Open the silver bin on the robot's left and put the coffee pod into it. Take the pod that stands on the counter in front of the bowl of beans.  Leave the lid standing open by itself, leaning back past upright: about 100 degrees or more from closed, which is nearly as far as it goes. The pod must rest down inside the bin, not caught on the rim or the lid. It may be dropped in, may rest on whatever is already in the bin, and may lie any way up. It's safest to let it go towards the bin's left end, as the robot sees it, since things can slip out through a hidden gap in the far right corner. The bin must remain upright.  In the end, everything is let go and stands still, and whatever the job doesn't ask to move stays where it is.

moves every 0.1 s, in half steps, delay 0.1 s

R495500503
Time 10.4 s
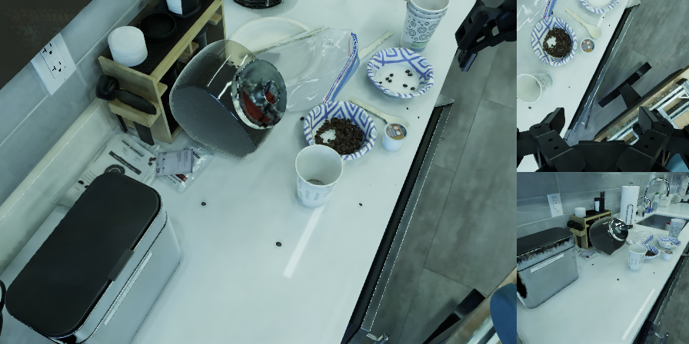C559 R584628370497600502600503500085

R484504509504494501500
R464508520508488500500
R437514531514478501500
R409520540518468502500
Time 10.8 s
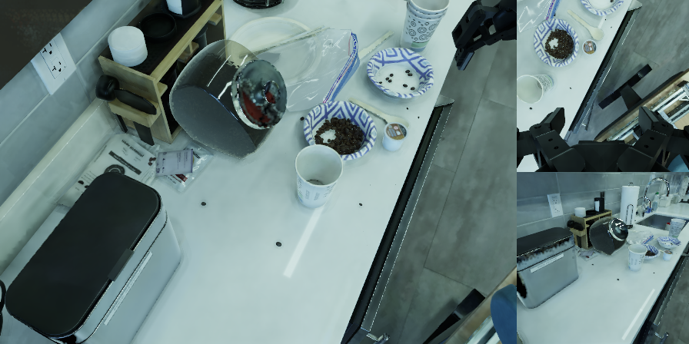C559 R581628372497600505600503502085

R375526543524460503500
R343534541528452504500
R310538532534446506500
R279544514535440508500
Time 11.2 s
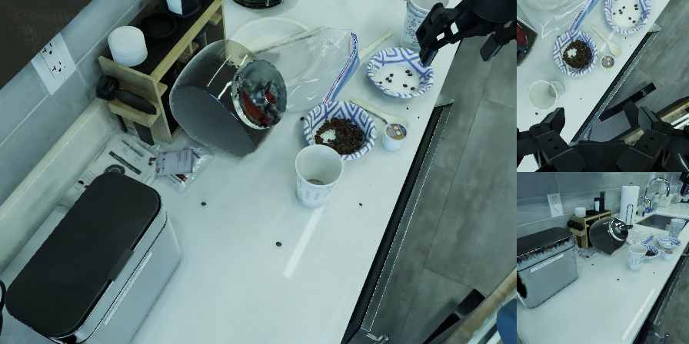C559 R566631377493599515598504520085

R252548490539434511500
R303540481529448509500
R289544455530446513500
R275548425531444515500
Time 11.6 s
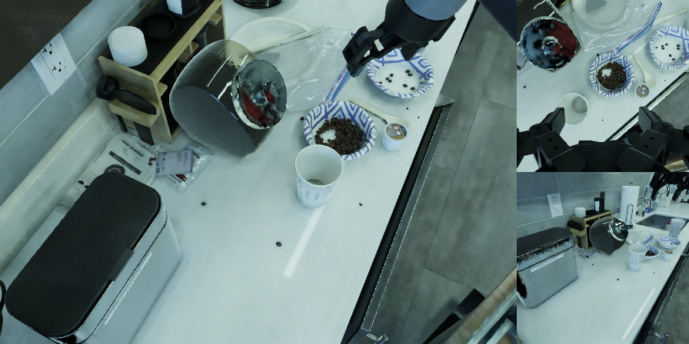C559 R542634378485596526591503541085

R253552389534438520500
R301544400527450517500
R294546370528448519500
R297550340528446521500
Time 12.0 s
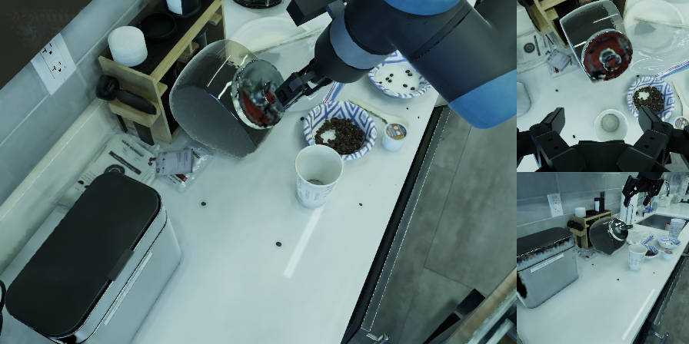C559 R513639367470589534578503563085

R342542367521458517500
R337546335522454520500
R343546310522452521500
R378540342516462518500
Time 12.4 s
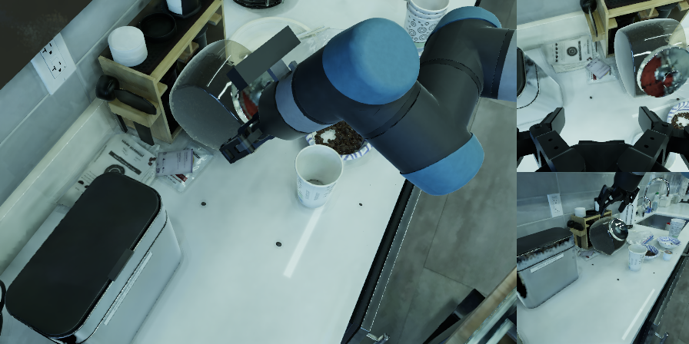C559 R494643351457583535566502575085

R380542318516458520500
R392542302515458522500
R399544288515458522500
R413544283513458522500
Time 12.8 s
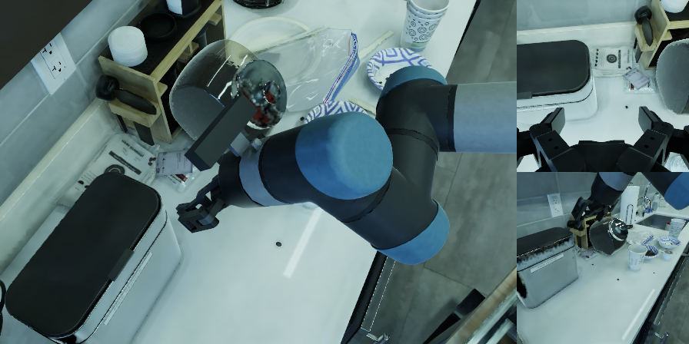C559 R477647327442575532549501587085

R430542299512462521500
R449536330509468516500
R468530373507478512500
R483522416504486507500
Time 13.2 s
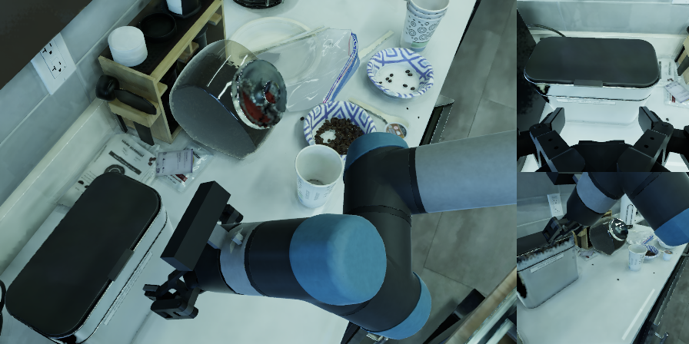C559 R468651304432568526536501593085

R493518451503492503500
R498514475
R501512488
R503512495
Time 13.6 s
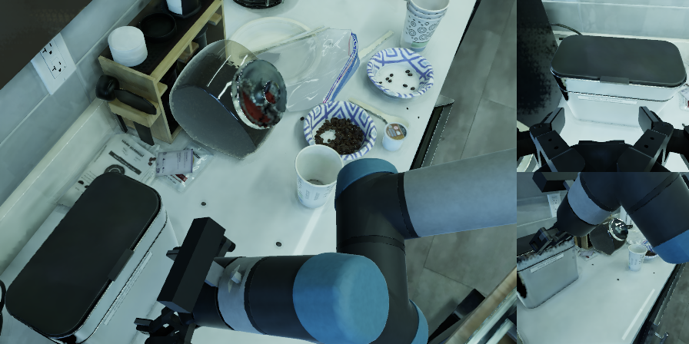C559 R467652299429566524533500594085

R503512497
R503510497
R502508499
R502504499
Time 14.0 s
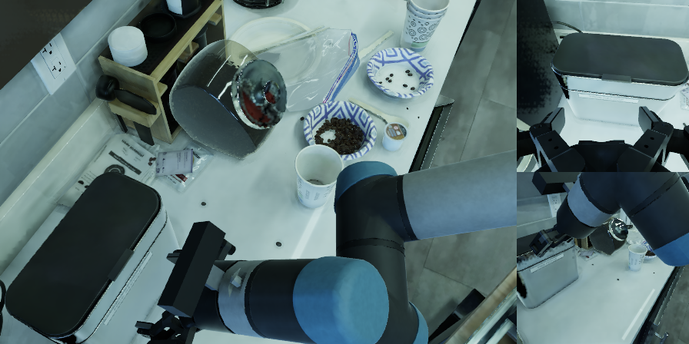C559 R467653298430567524533500595085

hold
hold
hold
hold
R494506509501500506460
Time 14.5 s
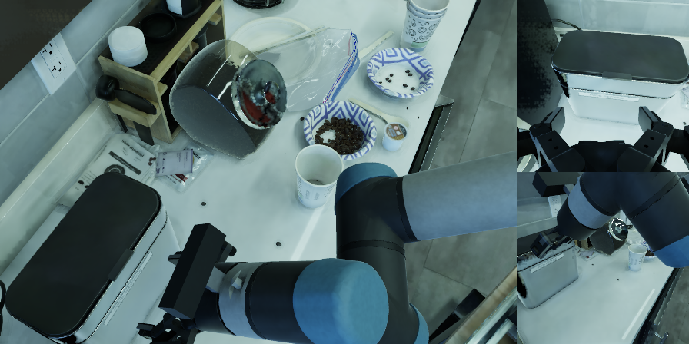C559 R467653298430567524532500595085

R487514513502500511460
R481520520505500515460
R478526524506502518490
R475530527506502520460
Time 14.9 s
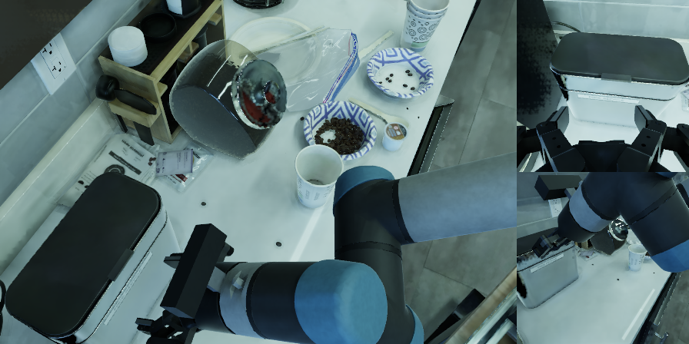C559 R466655299427564525532500595062

R475530527506502520460
R475530529508502520460
R473530529508502520460
R473530529508502520460
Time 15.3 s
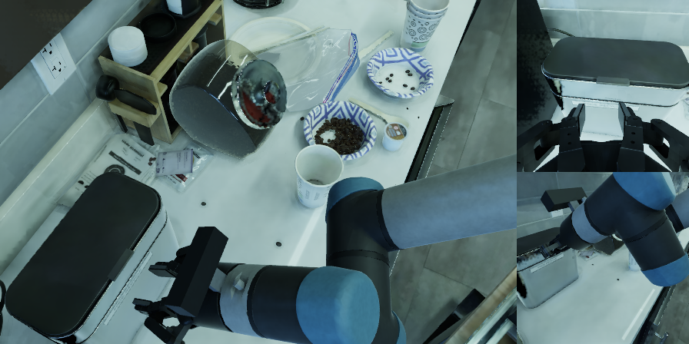C559 R463658302422557527533500594029

R467524527507502516472
R464520524504502511485
R467514519503500507494
R472504516
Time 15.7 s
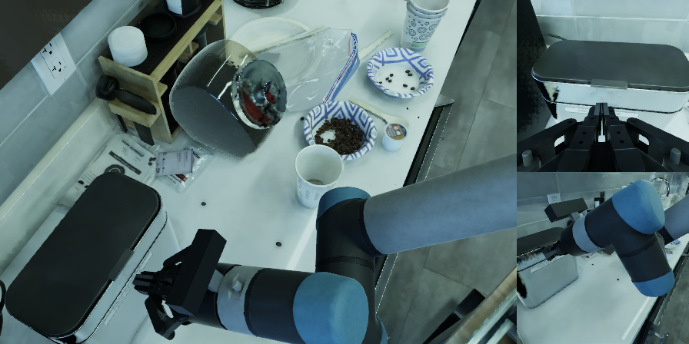C559 R459662305419551529534500594001

R476496513
R483484510
R488476507
R488468507
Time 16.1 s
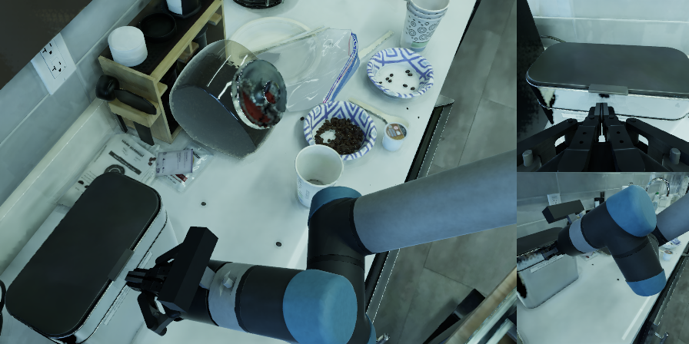C559 R457662306419551529533500594001

R486460509
R481454512
R476450515
R478458513
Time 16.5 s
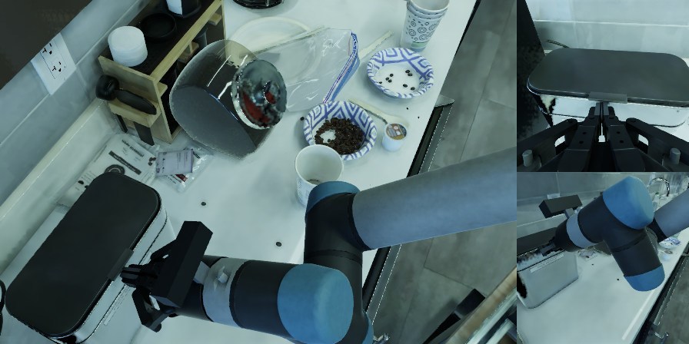C559 R455658306419551529533500594001

R478456513
R478454513
R476450515
R480454514
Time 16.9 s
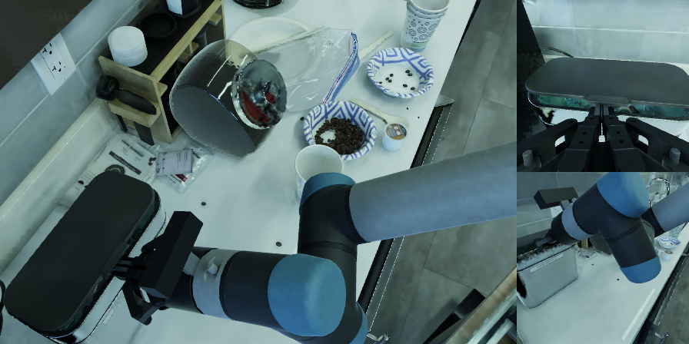C559 R453655308419551529533500594001

R478454513
R478452515
R476450515
R476454515
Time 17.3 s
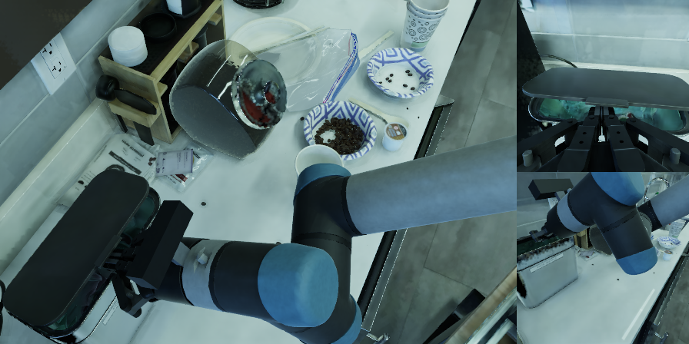C559 R450651309419551529533500594001

R476454517
R474454516
R471452518
R474456516
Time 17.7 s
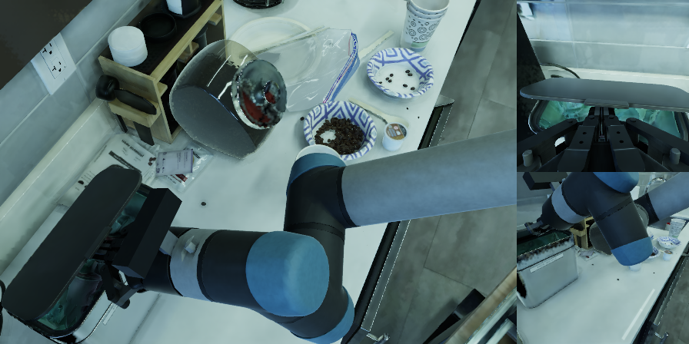C559 R448646310419551529533500594001

R471458518
R469460519
R466462521
R467466519
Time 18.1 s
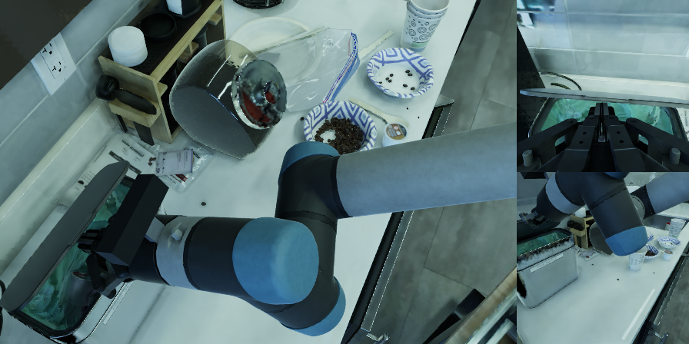C559 R445642312419551529533500594001

R464470520
R464472522
R462474524
R464476520
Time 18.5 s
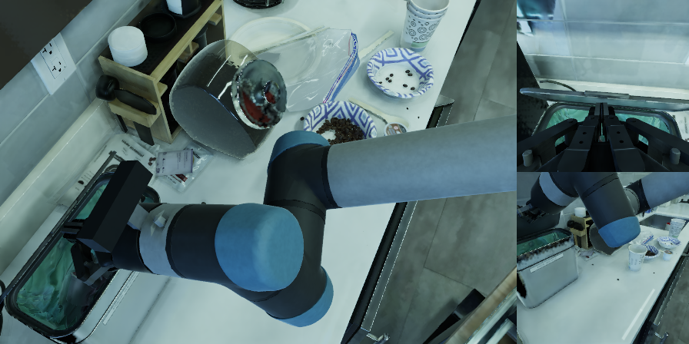C559 R441639314419551529533500594001

R462478522
R460480523
R457482525
R462486522
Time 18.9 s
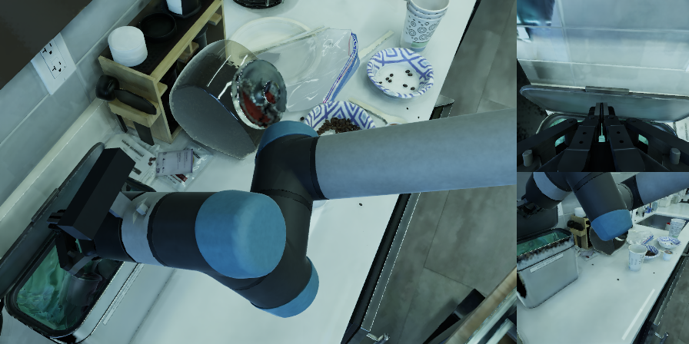C559 R436637316419551529533500594001

R460488523
R460490523
R457492525
R459492525
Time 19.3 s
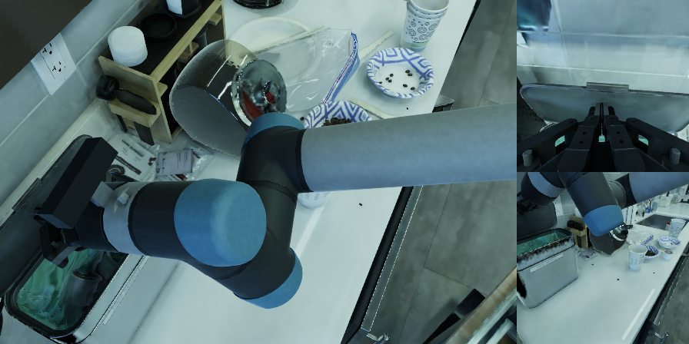C559 R432636319419551529533500594001

R462492524
R476484517
R489478510499500498499
R503468505497502495540
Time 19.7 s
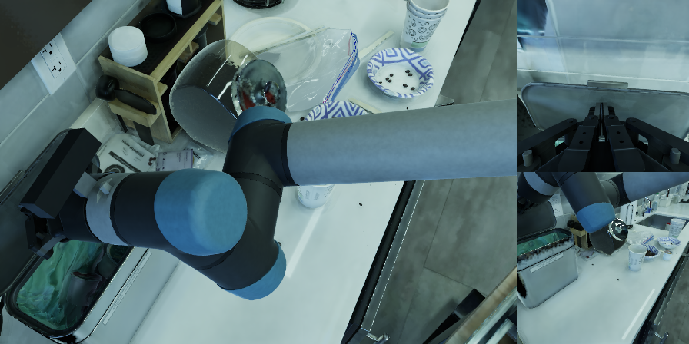C559 R428635321419551529533500594001

R512462501497502493540
R516458500497502493540
R521452497497500493540
R524448495496500493540
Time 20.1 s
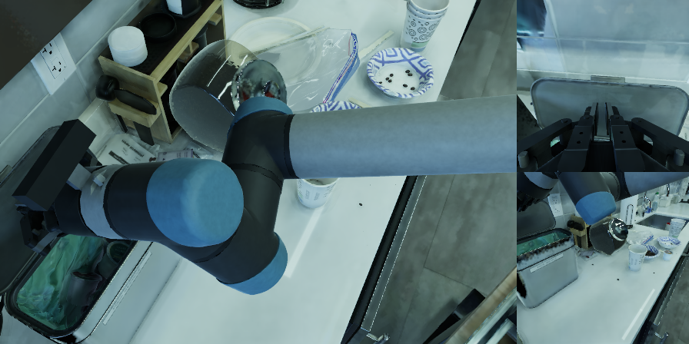C559 R429632321421554529534500594024

R524446495496500491540
R519454496497500493540
R519452496497500493540
R521452497497500493539
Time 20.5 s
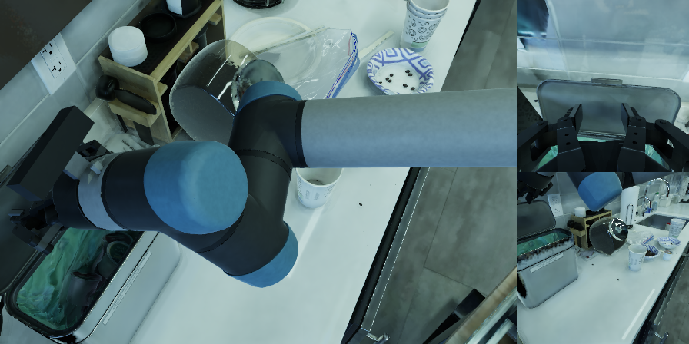C559 R432628320423558528534500594058

R522450495497500493527
R517458496497500495513
R513466499499500498505
R508474500
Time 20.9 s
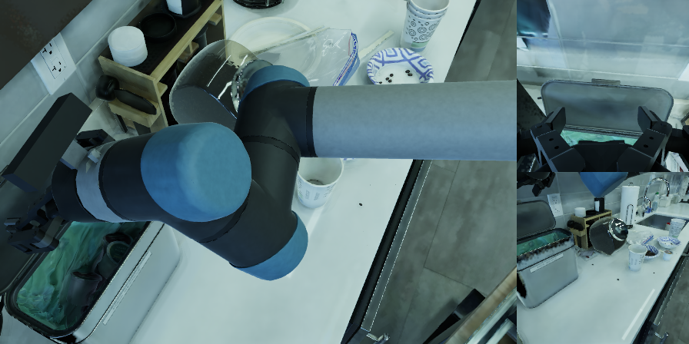C559 R434624319425561527533499594085

R504478501
R502482500
R501484502
R500486502
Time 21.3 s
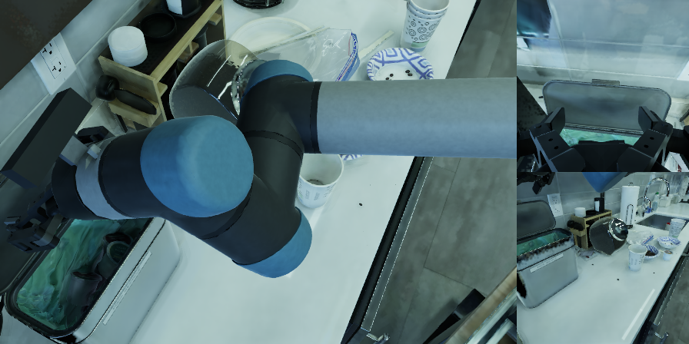C559 R435623319425561527533499594085

R500488502
R500494502
hold
hold
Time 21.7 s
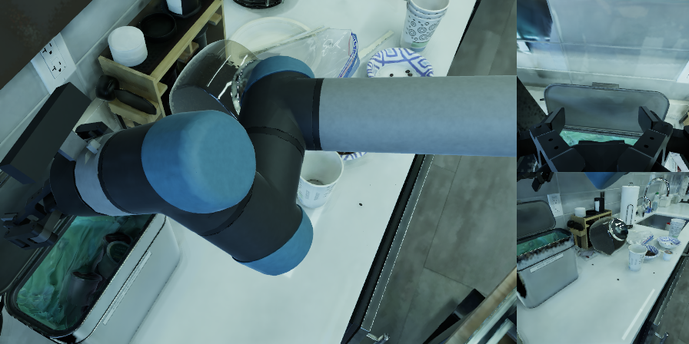C559 R435621319425560527533500594085

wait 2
R505508513
R523520552502502492500
R550540610506504483500
R590566677510504474500
R637592739513506462500
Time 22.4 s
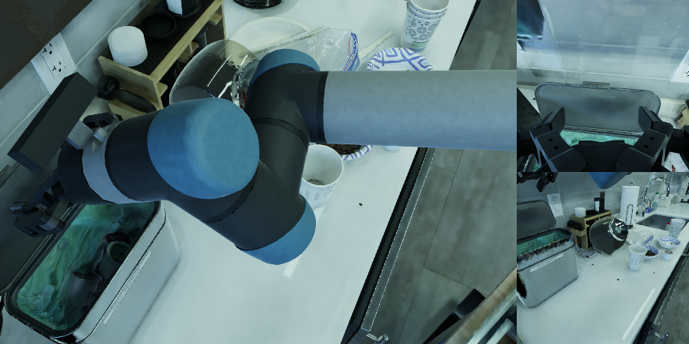C559 R438624327427562529534497594085

R621582703510504467500
R665600733509504461500
R631578670505502470500
R681598702502502464500
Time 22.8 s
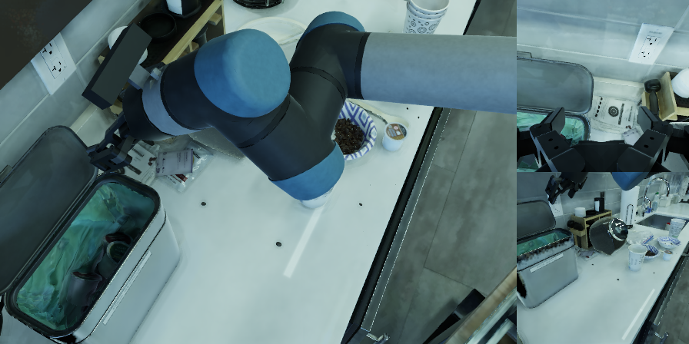C559 R454634355438571533535488593085

R646578651500502471500
R706604683498502463500
R663582636499502471500
R726608657494502466500
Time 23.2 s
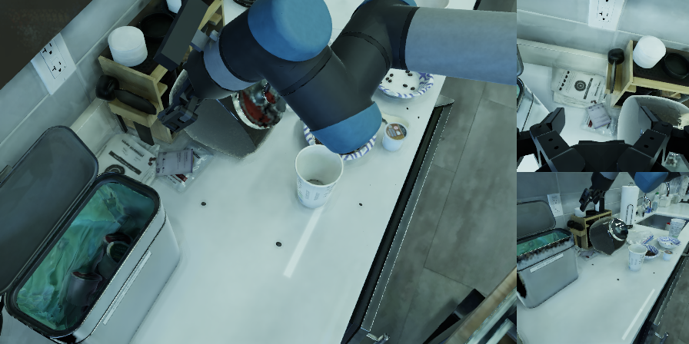C559 R474644376448578534534483592085

R680584616494500474500
R741610628489500469500
R688586591489500475500
R743608593484500472500
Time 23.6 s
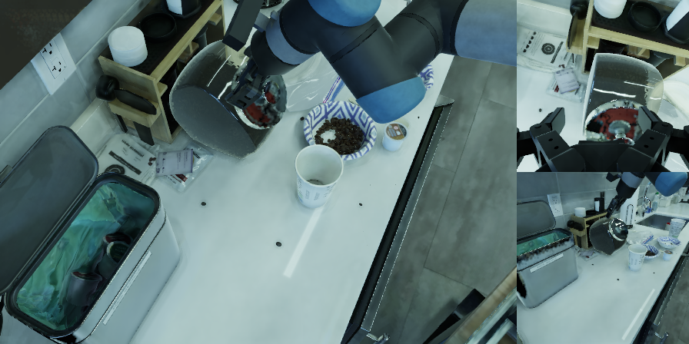C559 R499655392458585532533481593085

R689586562487500478500
R737606557481500477500
R681582536485500484500
R720600524481498485500
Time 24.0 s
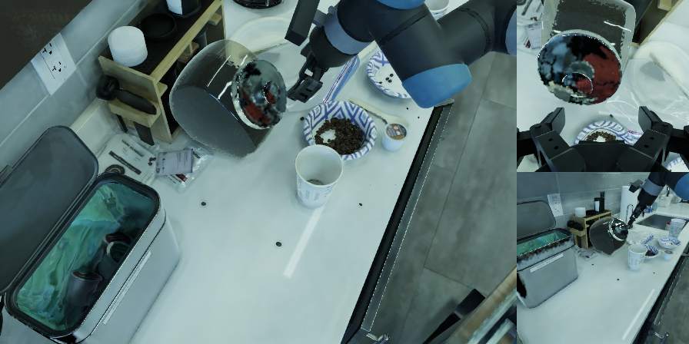C559 R524665401466590527531484594085

R741610507476498486500
R695592498479498491500
R701598481477500493500
R689596466478500497500
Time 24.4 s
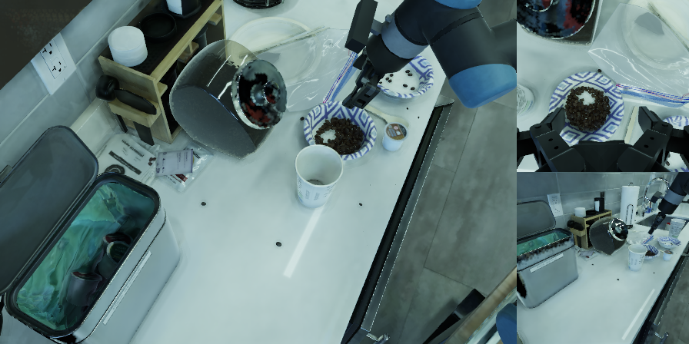C559 R550676403470594520530490595085

R677592455478500499500
R651582451481500502500
R613564456485500501500
R571544467489500502500
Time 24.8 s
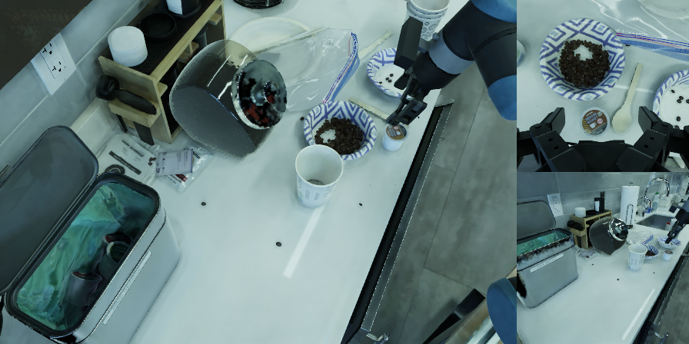C559 R570686398471595512530497595085

R540528477494500501500
R520518484
R511512490
R504508493
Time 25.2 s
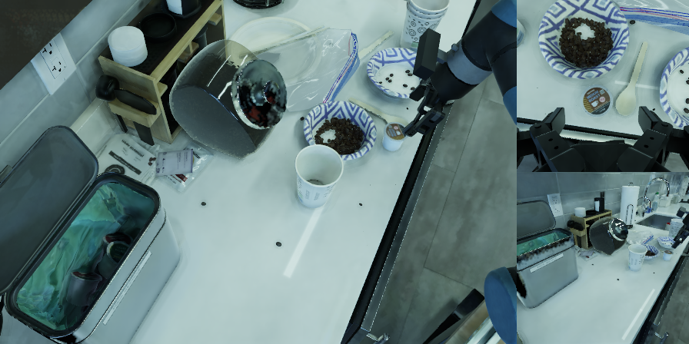C559 R575689396471595510531499595085

R501506494
R501506494
R501504496
hold
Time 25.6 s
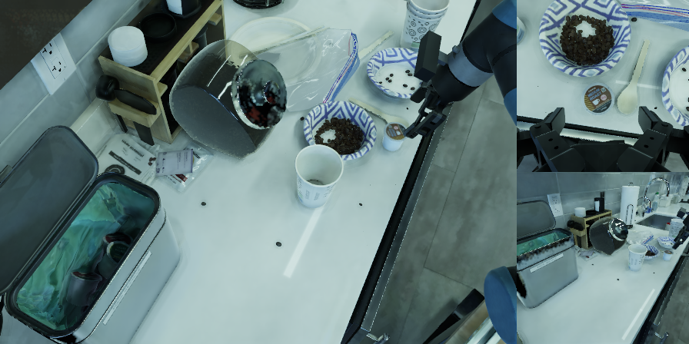C559 R575690396471595510531500595085

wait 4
R494510501
R489520502
R484530500
R482534500
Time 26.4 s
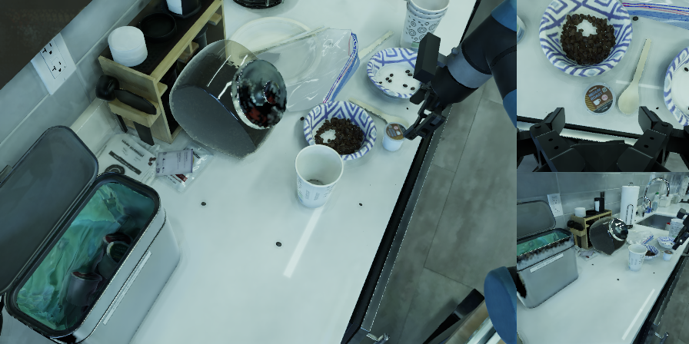C559 R574691396470595510530500595085

R482540500
R482544500
R485538501
R485540501
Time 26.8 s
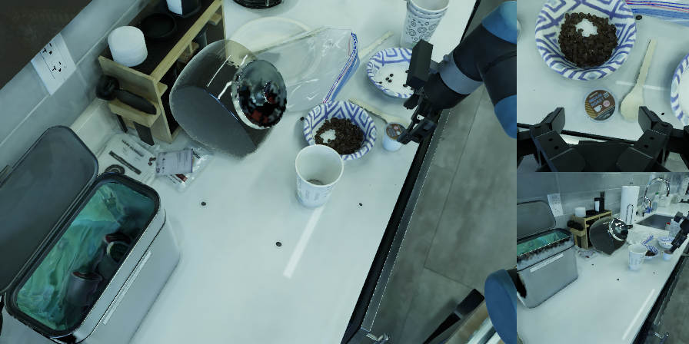C559 R572695396470595510530500595085

R487540501
R489536502
R491532502
R491528502
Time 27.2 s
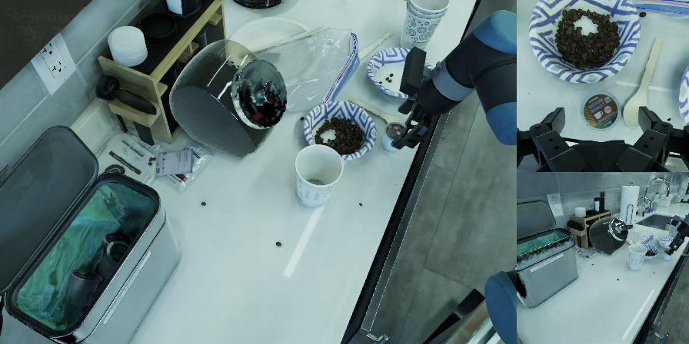C559 R571699396470595510530500595085

R494520501
R494516501
R496510499500500500460
R498508500500500500460
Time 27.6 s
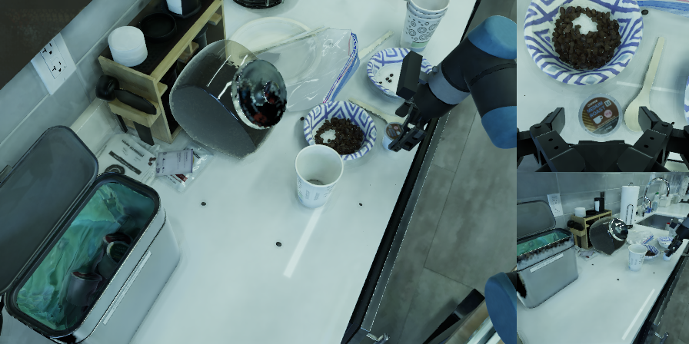C559 R570702396470595510530500595085

R498506500500500500460
R498504500
R498504500498500500460
R498502500498500500460
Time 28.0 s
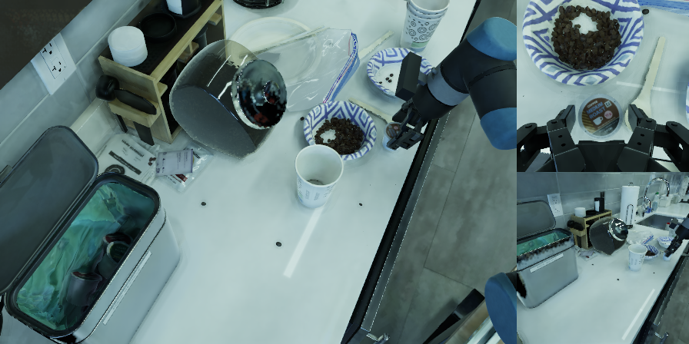C559 R570702396470595510530500595048

R500500500500500500460
R500500500500500500460
R500500498500500500460
R500500498500500500460
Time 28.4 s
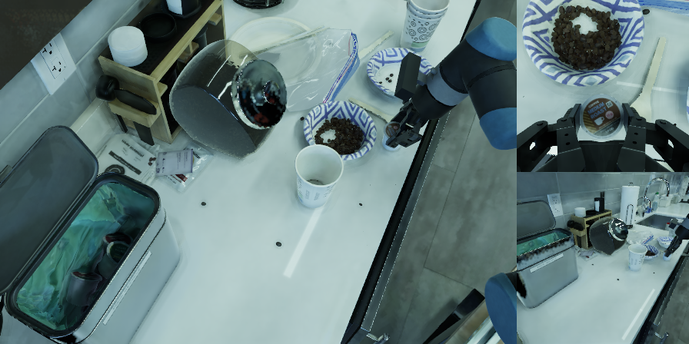C559 R570702396470595510531500595047

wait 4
R503490497
R503480497
R503468495
R505458495
R504458499
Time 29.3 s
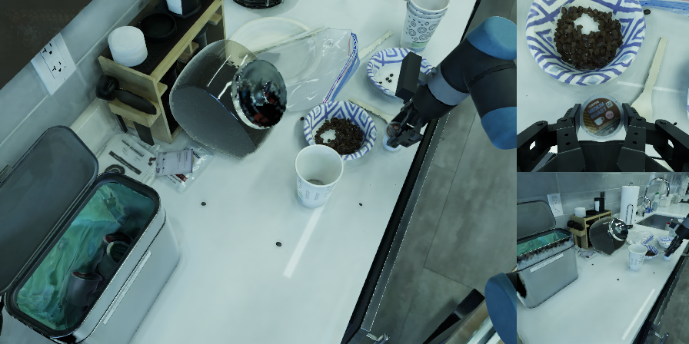C559 R570701395470595509531500595047

R504454499
R506452499
R506456501
R503464503
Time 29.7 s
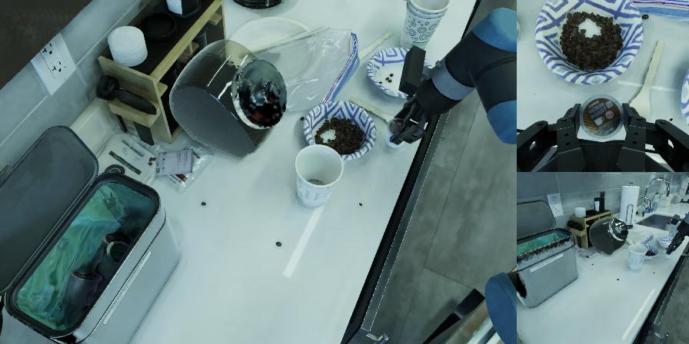C559 R571696395471595509530501595047

R503474503
R501482504
R501488504
R501490504
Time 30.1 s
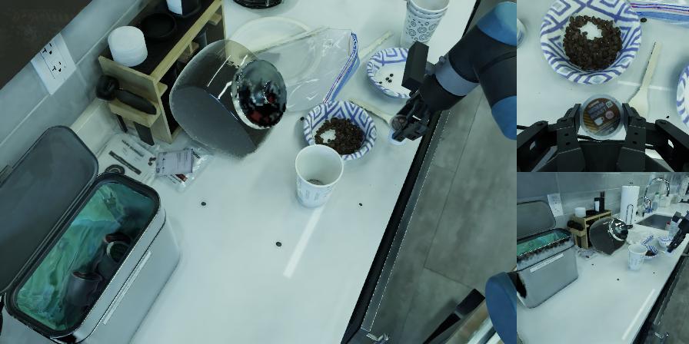C559 R571694394471595509530501595047

R501490506
R501492504
R501494504
R501496502
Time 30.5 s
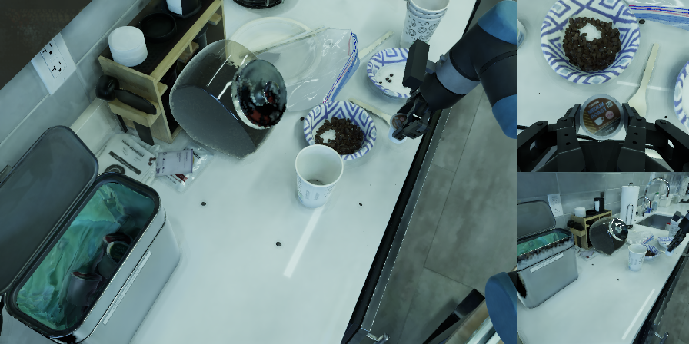C559 R571693395470595509530500595047

hold
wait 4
R488488499
R456450494501502502490
R413394484505504505490
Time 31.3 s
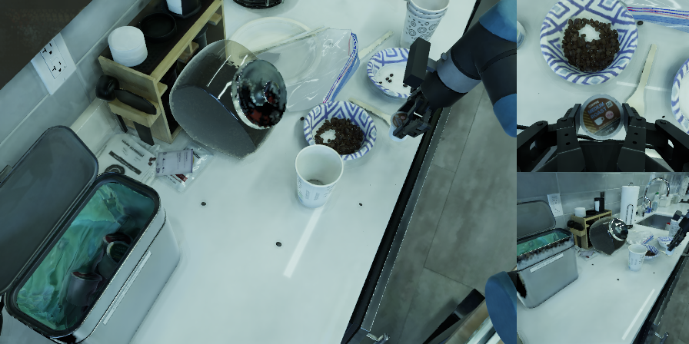C559 R570692395470595510531500595047

R365330461506504510490
R330272430509506514490
R358306432507504512490
R352282402507504516490
